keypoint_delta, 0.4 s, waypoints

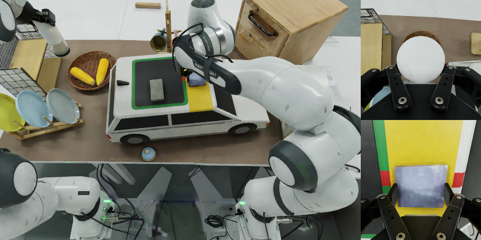R 56 731 592, 0 100 0, 99 0 12, 70. L -508 530 695, -2 82 57, 100 0 4, 62. Camera 979, -1 88 48, 100 2 0

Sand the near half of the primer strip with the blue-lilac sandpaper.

R499498478543501505463500492 L500500500460500499540500502
